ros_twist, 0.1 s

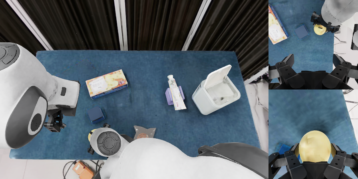R 286 188 52, 15 31 -94, -89 45 1, 67. L 333 249 317, -2 2 -100, -100 -1 2, 85. Camera 195 14 882, 38 2 -92, 5 -100 1

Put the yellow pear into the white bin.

right_twist: {linear: {x: 0.006, y: -0.013, z: 0.039}, angular: {x: 0.00, y: 0.00, z: 0.00}}
right_gripper: {position: 0.027}
left_twist: {linear: {x: 0.000, y: 0.000, z: 0.000}, angular: {x: 0.00, y: 0.00, z: 0.00}}
left_gripper: {position: 0.085}
